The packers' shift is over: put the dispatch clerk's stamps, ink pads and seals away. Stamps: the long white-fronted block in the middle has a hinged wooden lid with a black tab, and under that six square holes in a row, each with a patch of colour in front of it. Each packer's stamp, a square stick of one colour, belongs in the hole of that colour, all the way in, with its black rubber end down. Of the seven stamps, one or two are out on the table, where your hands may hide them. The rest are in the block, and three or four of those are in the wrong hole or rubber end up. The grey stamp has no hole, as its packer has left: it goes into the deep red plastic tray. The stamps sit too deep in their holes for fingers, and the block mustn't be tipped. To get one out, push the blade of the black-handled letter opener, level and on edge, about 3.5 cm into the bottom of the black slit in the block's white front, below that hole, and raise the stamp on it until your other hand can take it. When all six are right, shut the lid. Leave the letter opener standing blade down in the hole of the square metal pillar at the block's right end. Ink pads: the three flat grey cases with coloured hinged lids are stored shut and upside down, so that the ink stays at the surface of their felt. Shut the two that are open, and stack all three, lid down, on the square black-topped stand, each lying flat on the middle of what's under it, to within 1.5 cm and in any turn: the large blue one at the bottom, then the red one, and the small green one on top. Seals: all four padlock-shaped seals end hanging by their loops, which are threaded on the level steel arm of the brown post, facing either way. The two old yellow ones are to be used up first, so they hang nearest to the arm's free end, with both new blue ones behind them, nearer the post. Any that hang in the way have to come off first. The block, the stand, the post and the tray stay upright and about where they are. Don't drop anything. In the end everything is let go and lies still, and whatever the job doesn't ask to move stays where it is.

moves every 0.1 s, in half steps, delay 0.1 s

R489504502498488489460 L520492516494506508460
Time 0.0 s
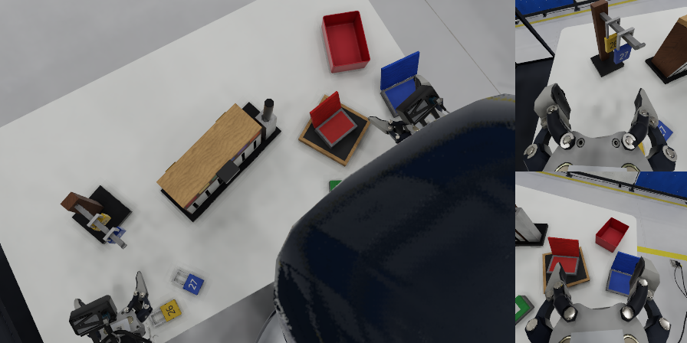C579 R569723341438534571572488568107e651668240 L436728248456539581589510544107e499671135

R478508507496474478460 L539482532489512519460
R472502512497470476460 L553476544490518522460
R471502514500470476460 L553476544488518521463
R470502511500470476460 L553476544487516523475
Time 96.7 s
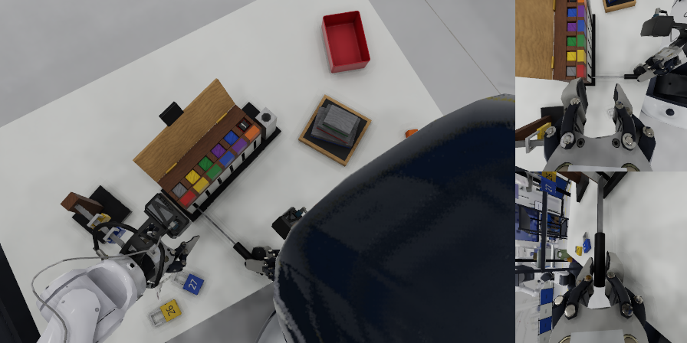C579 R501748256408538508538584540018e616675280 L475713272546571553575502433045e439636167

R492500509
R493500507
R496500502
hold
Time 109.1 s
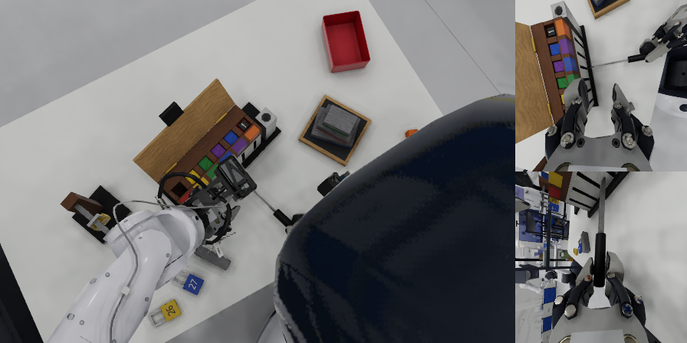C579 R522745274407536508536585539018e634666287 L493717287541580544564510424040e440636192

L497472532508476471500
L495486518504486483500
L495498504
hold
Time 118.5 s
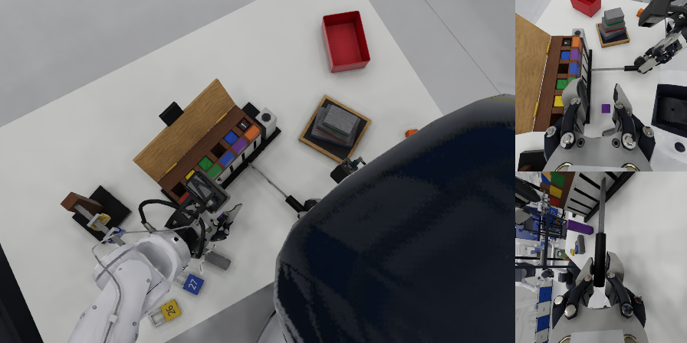C579 R528745281407536508535583543018e639662288 L494717287554557562575501433044e442646181

L515472535490500510500e504504529
L510480521495500507500e505506518
L509490518497500505500
L507500517494500505500
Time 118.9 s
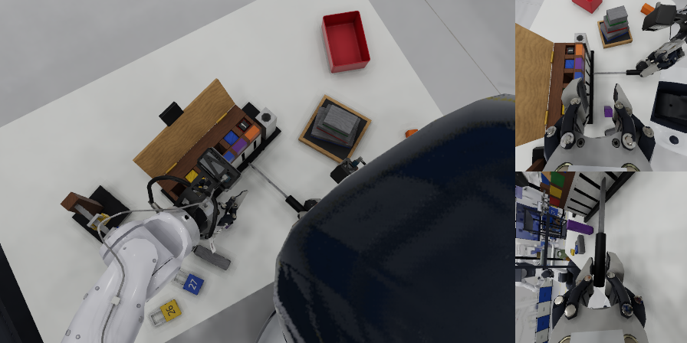C579 R528745281407536508535583543018e639662288 L496713293550564558575502433044e443646186

L508498520494500505500
L503500517494500505500
L504500515495500504500
L503502514495500504500
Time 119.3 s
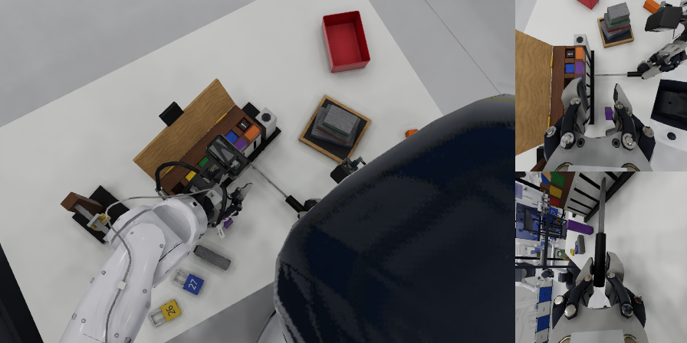C579 R528745281407536508535583543018e639662288 L498713296548569554574501433044e444646191

L503502514494498505500
L502502508
hold
L498504499
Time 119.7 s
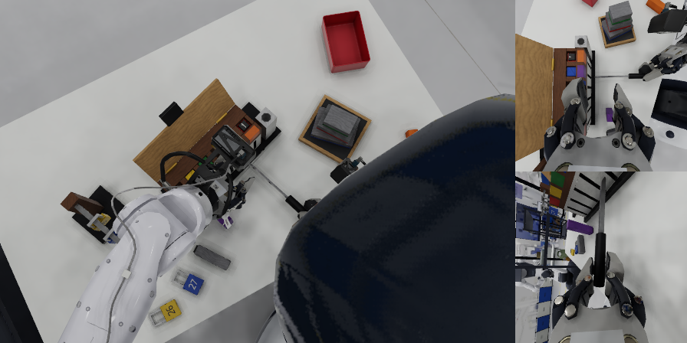C579 R528745281407536508535583543018e639662288 L499712298546571553574501433044e444646194

L498504499
hold
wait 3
R495512504
R492520509
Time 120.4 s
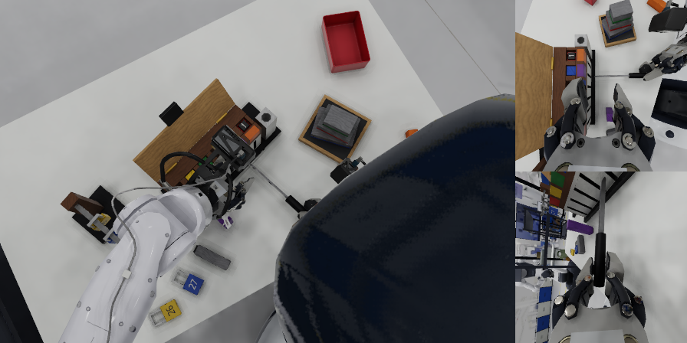C579 R528745281407536508535583543018e638662288 L499713298546572553575501433044e444646194

R492520509502502501490
R493514507
R493508503
R492504504
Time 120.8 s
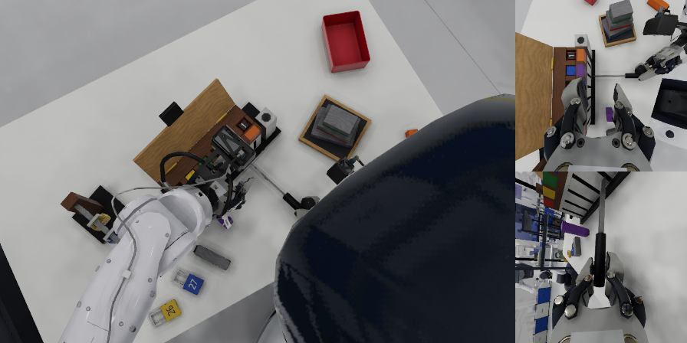C579 R526748283407535509536583543018e636664287 L499713298546572553575501433044e444646194

R492500504
R492498504
R492500504
R494500505
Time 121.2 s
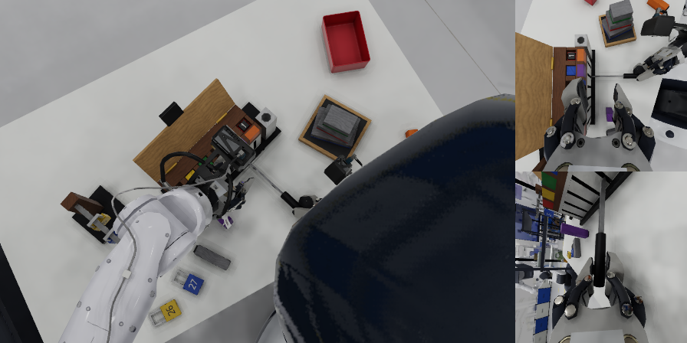C579 R525749284407535509536583543018e635665287 L499713298546572553575501433044e444646194

R493500507
R490500508
R492500504
R496500502
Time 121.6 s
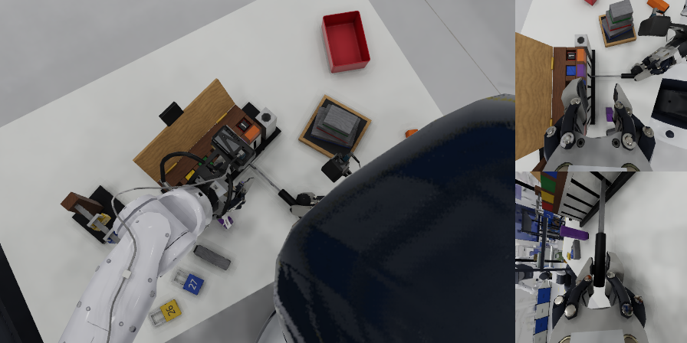C579 R524749285407535509536583543018e634665287 L499713298546572553575501433044e445646194

hold
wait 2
R487500508 L491500523492502509500
R478498519 L484502547483502517500
R471496524 L485496565482500519500
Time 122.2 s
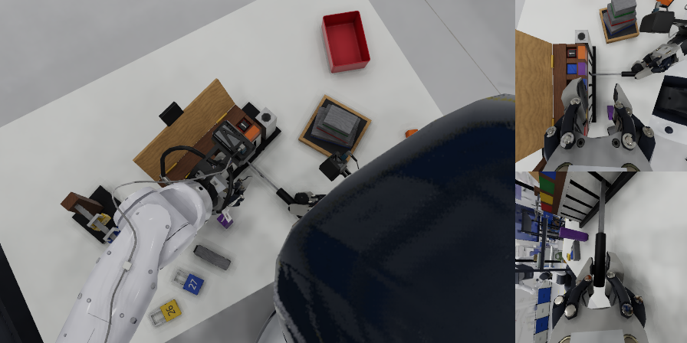C579 R522749286407536508536583543018e633665288 L498714301543576548574501433044e446645199

R472498527499498502490 L484500562480500518500
R481474516508498513490 L482504561479502520500
R492450509520500524490 L480506561481500521500
R499468497513500514490 L485524543488500514500
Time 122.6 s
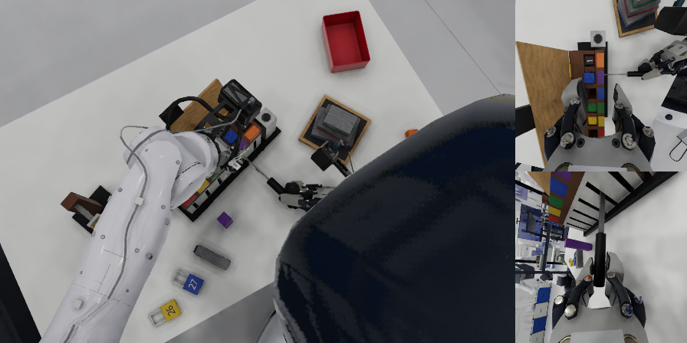C579 R518745291405529509530583547018e630666289 L494715313531588536574501432044e453643216

R503496495 L491544523493500507500
L492536504495498504460
L500512500497500501460
L499500502500500500467
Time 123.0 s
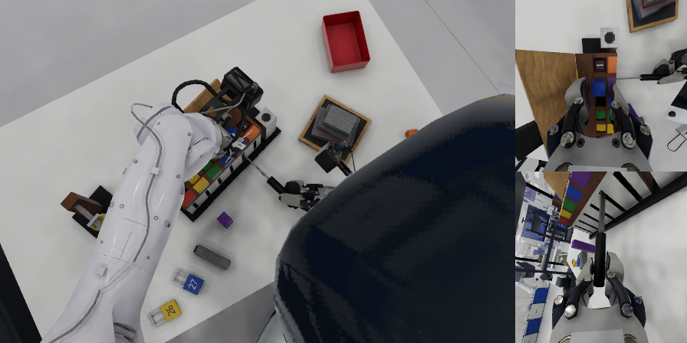C579 R518743290404525510527582550018e631666288 L493720317527591531574501433028e459643224

L500500500500500500479e502510497
L500500500501500498479e501510496
L500500500501500498479
L500470500
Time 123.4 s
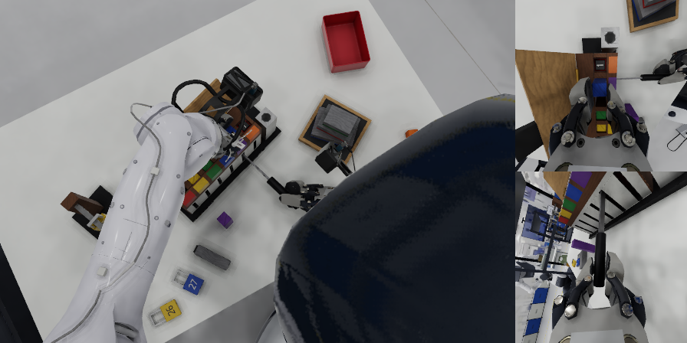C579 R518743290404525510527582550018e631666288 L493720317527591531574501433023e459643224

L500440500
L501450503
R520500482 L494452498
R538502466497500498490 L486444488
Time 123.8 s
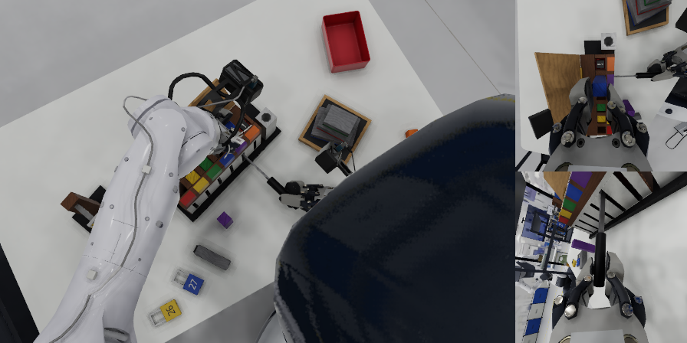C579 R518743290404525510527582550018e632666288 L493712317527591531574501432023e457640223

R548504455495500497490 L471458475
R544504460496500495490e536494483 L465486466
R532506471e527496485 L473502469
R524506500496500495490 L490500486
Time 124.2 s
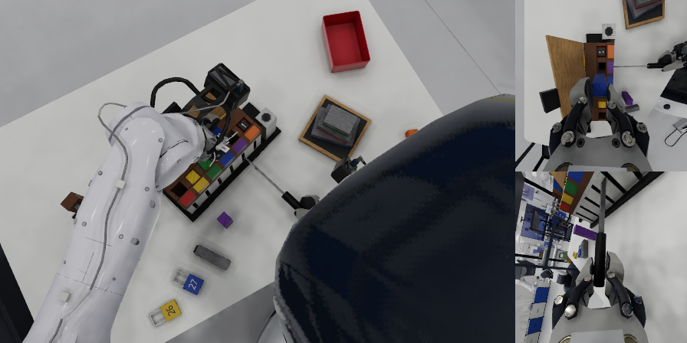C579 R526743282404527510528583548018e638664286 L487706312527591531574501433023e451638218

R522506518495500494490
R519504525495500494490 Le502512497
R510502514 Le502512497
R508500513498500499490
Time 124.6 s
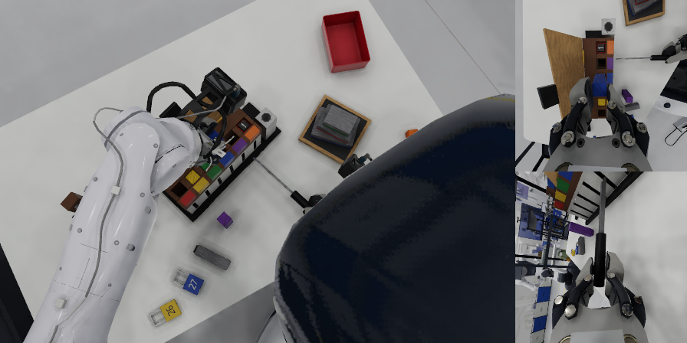C579 R531744284406532508532583545018e641662287 L487706311527591531574501433023e451639216

R509502511497500498490
R511502515498500496490
R510500514498500496490
R509500516498500496490
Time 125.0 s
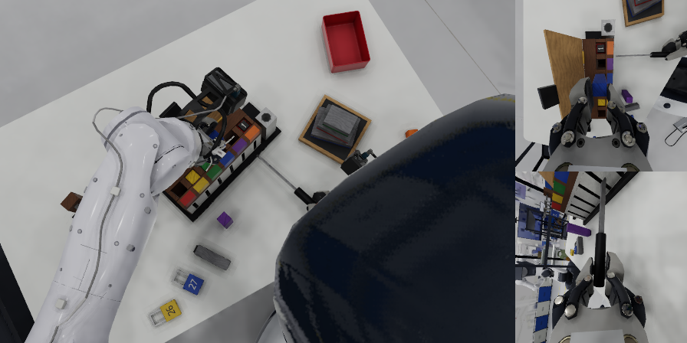C579 R533745286406534508534583543018e642660288 L487706311527591531574501432023e451639216

R507502515498500496490
R505500511
R501500506
hold
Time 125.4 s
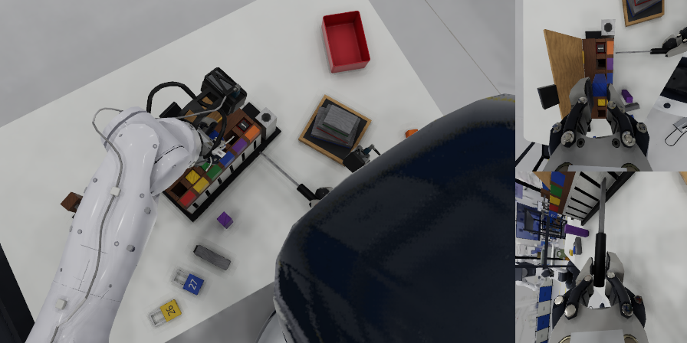C579 R534745287407536507535583543018e642659288 L487706311527591531574501432023e451639216

hold
L499504502490500500490
L499508504481500499490
L499508512481500499490
L494510508480500501490
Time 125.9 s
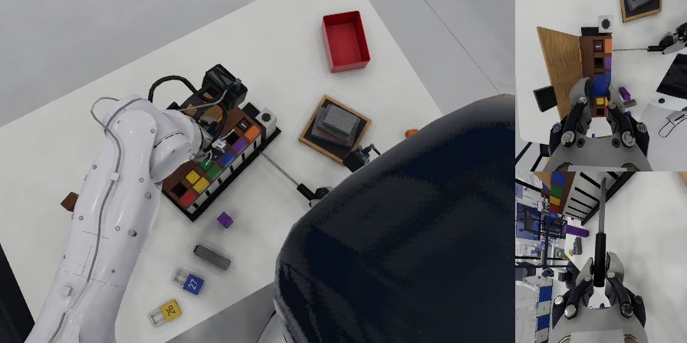C579 R534745288407536507535583543018e642659288 L487707311528593523573495432023e454638220

L495512504484500501490
L497514505490500500490
L499514502
L499512502
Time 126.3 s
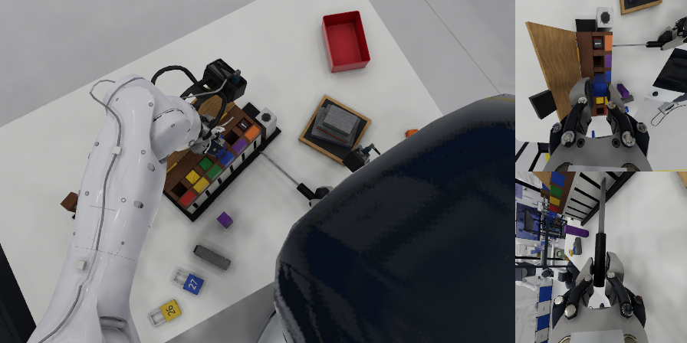C579 R534745288407536507535583543018e642659288 L486709312528595514573488432023e459638226

L499510504
L501510506
L501510506
L498508506
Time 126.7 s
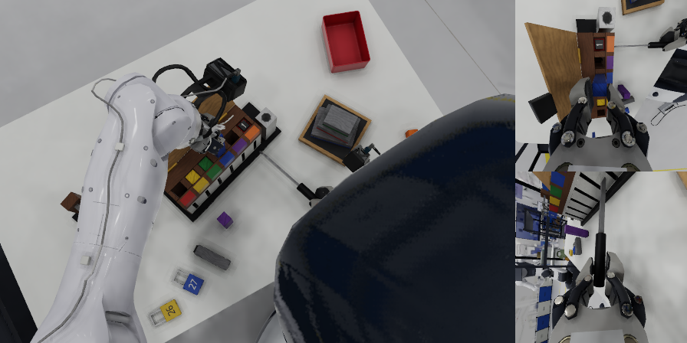C579 R534745288407536507535583543018e642659288 L486711312528595514573488433023e460638227

L497508501506498502490
L499510494512498501490
L498508492507500500490
L496506495
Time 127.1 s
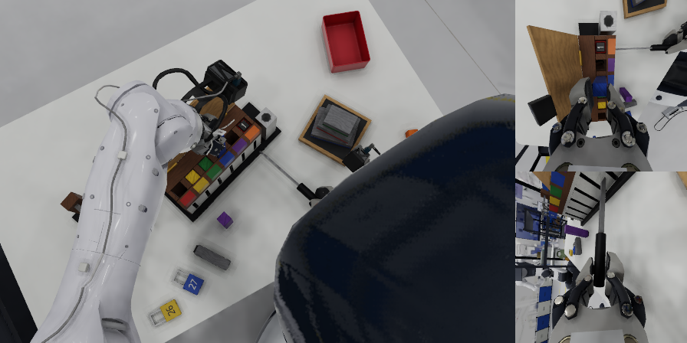C579 R534745288407536507535583543018e642659288 L487712313528594518573492432023e458639225

hold
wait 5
L498510492509498501505
L499518484518498502500
L499532484513500502500
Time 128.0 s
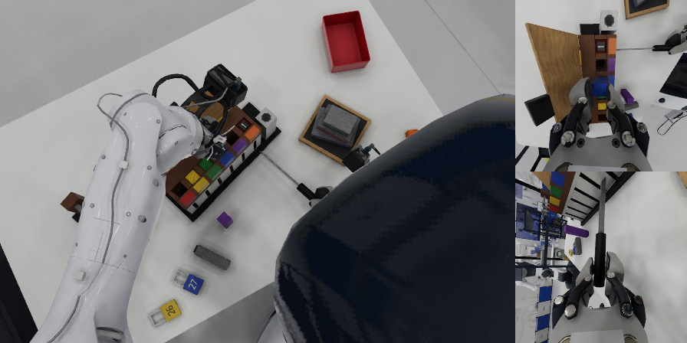C579 R534745288407536507535583543018e642659288 L486713312527593524574496432023e456640222

L502540489506502499500
L505544496
L502548497
L501532496499498502516
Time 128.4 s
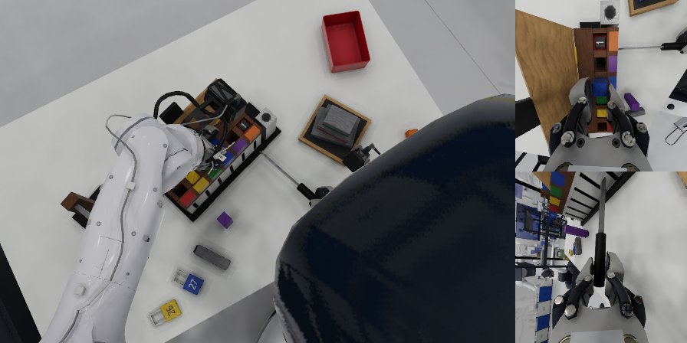C579 R534745288407536507535583543018e642659288 L486721311528592528573499432023e455644218

L499514497499498502516
L503500502500500500512
L503498502501500498505
L503496502
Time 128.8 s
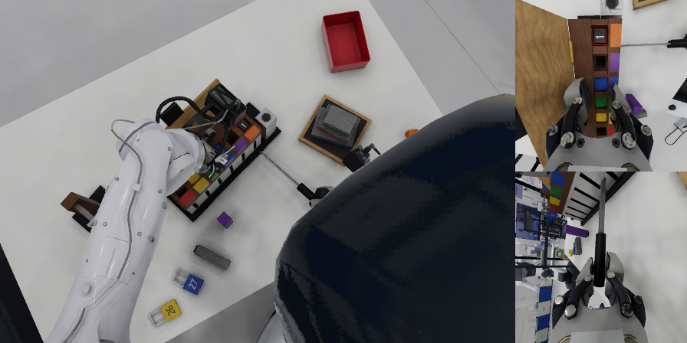C579 R534745288407536507535583543018e642659288 L486724310526592528574499433037e456645219

L504496501
L504498501
L499472497
L496444492
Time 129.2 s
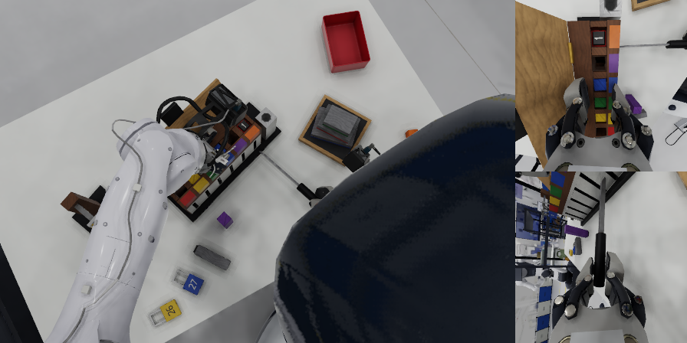C579 R534745288407536507535583543018e642659288 L486723310527592527574499432038e455645218

L494446477503500499508
L499464456504500501508
L500486440502500501506
L506496439e476512440
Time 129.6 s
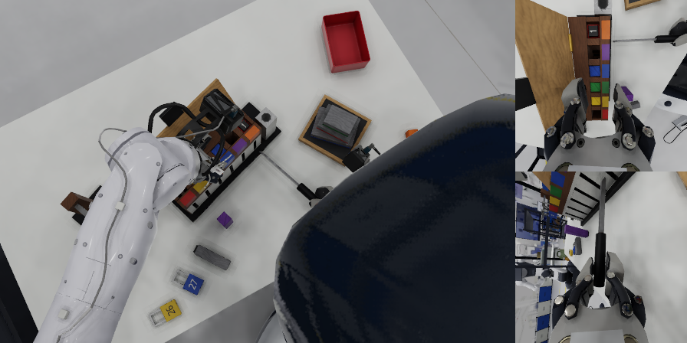C579 R534745288407536507535583543018e642659288 L485715303526592529574500433045e449642211

L506506439e480516440
L506514439502500497500
L503520439
L503522439503500499500
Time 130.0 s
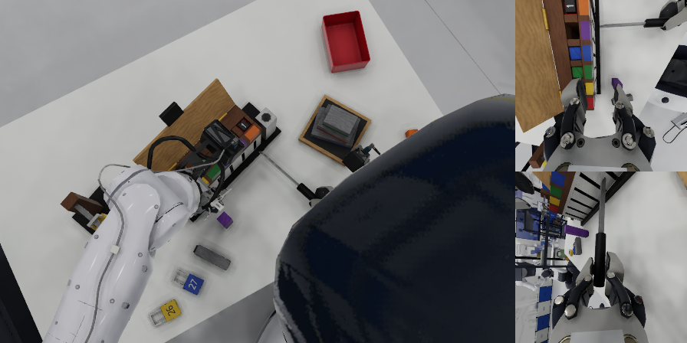C579 R534745288407536507535583543018e642659288 L486717291527592530574500433046e445644199

L505514465
L504518469
L504520469
L502526462
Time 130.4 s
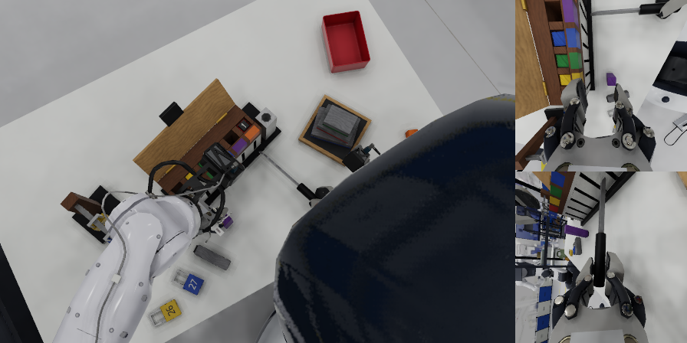C579 R534745288407536507535583543018e642659288 L486720283527591531574501433046e443645192

L503514478
L501512484
L503512485
L501514481
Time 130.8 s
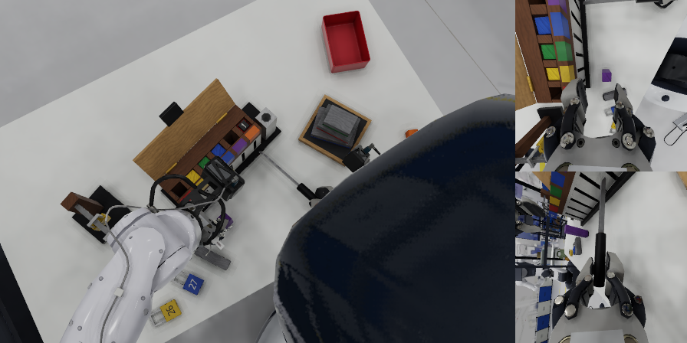C579 R534745288407536507535583543018e642659288 L486723279527591531574501432046e443645188

L503512485
L502512487
L502510487
L500510486
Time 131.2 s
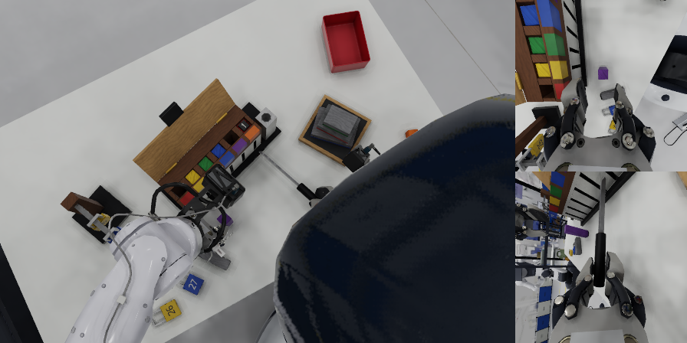C579 R534745288407536507535583543018e642659288 L486725276527591531574501432046e443646186

L501508488
L503506492
hold
hold
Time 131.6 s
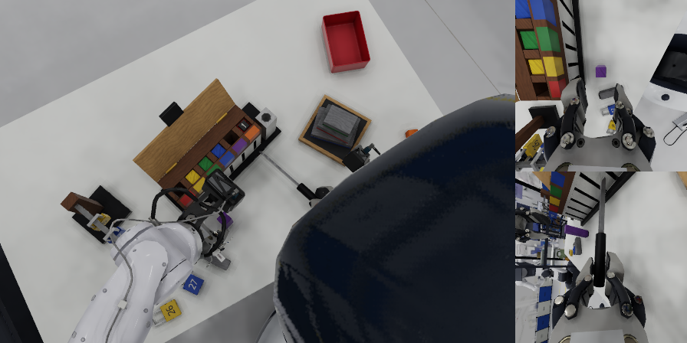C579 R534745288407536507535583543018e642659288 L486727274527591531574501432046e443646186

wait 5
L505524506503498499500
L513550514
L520566514
L520564516
L512538511498498499460
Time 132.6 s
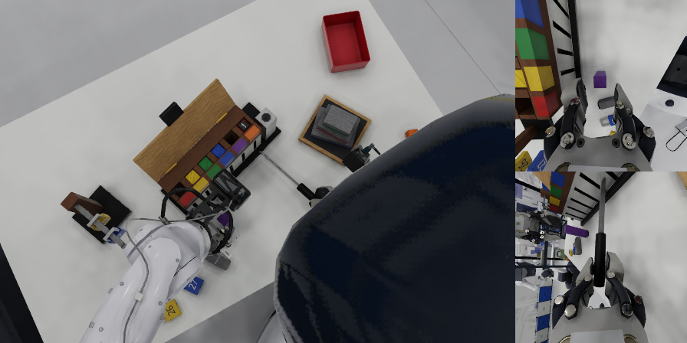C579 R534745288407536507535583543018e642659288 L489736277527591532574502433046e445650188

L503512502497498501460
L498500503500500500465
L501498503500500500479
L501498503500500500479
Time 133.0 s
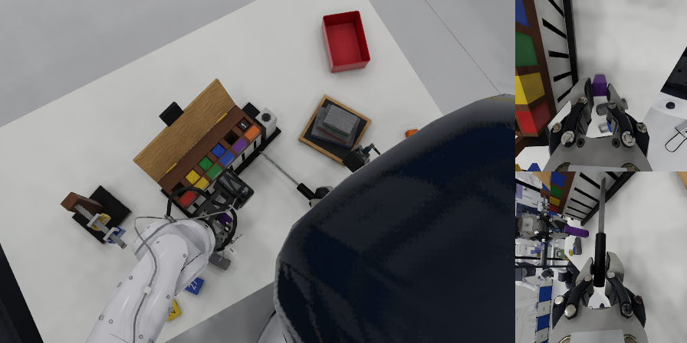C579 R534745288407536507535583543018e642659288 L490739278527591532575501433022e447652190

L501498503500500500479
L502468504
L502440504
L513410514
L524398519
L532394532e497490515
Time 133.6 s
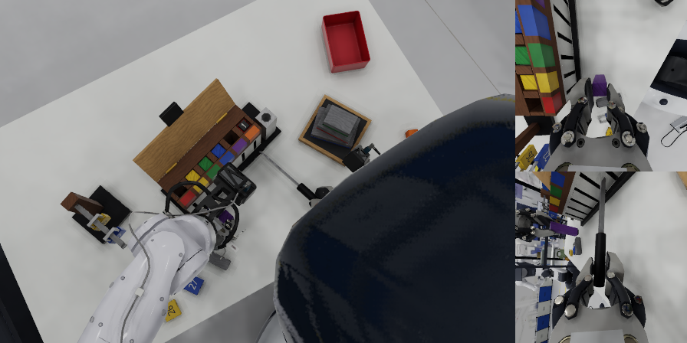C579 R534745288407536507535583543018e642659288 L492727278527591530575500434022e445649190

L527398538e503494527
L525416556
L513436570
L502456572
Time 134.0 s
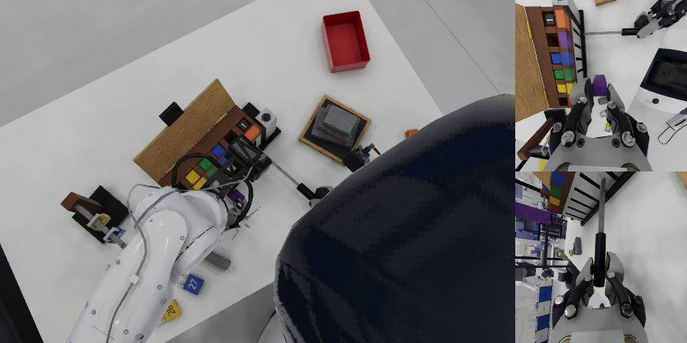C579 R534745288407536507535583543018e642659288 L497709287527591531574500433022e446646197

L497464568
L492480565
L488492567
L485502560
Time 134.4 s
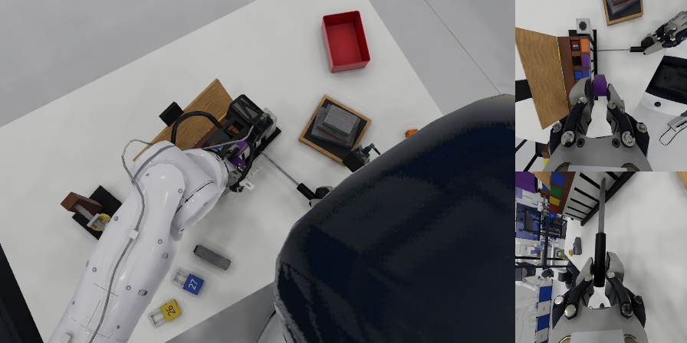C579 R534745288407536507535583543018e642659288 L497704300527591531574501433022e449645208

L486504551500500500490
L489504541
L494502523
L495502518
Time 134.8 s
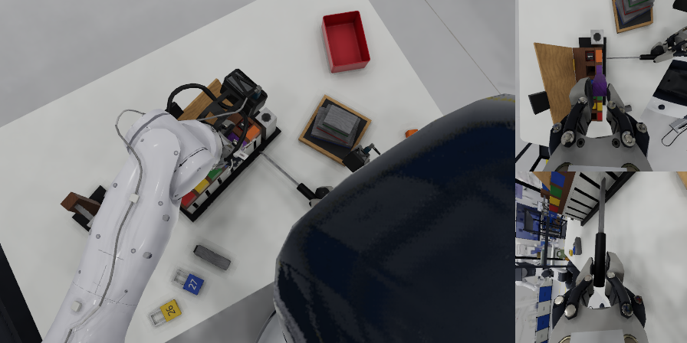C579 R534745288407536507535583543018e642659288 L495704310527591531574501433022e453644216

L494504520
L494504520
L496504517
L497504515
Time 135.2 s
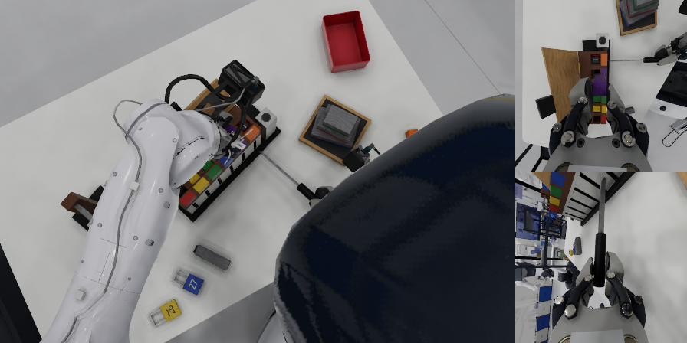C579 R534745288407536507535583543018e642659288 L493705313527591531574501433022e455643219

L498502513
L495502514
L496502512
L498502506
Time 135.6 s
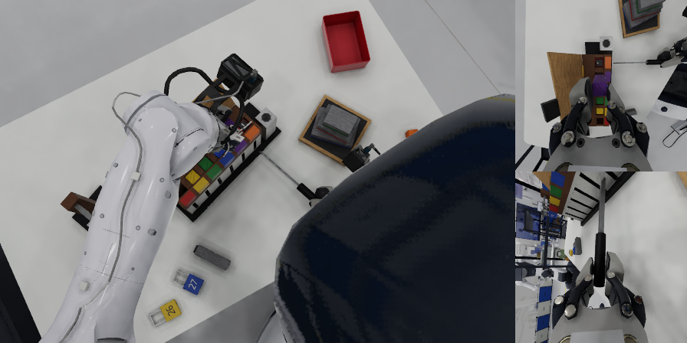C579 R534745288407536507535583543018e642659288 L493705316527591531574501433022e457643221

hold
hold
hold
L498508506485502497490
L498518513469502496490
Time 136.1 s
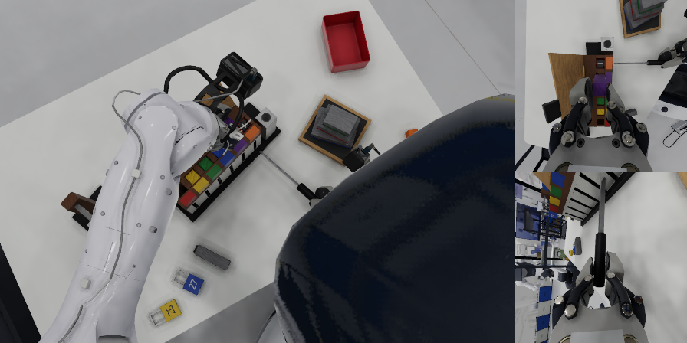C579 R534745288407536507535583543018e642659288 L493706317528592529574499433022e458643223

L495510514480498498490
L495508507493496500490
L494514501494498501490
L500514500
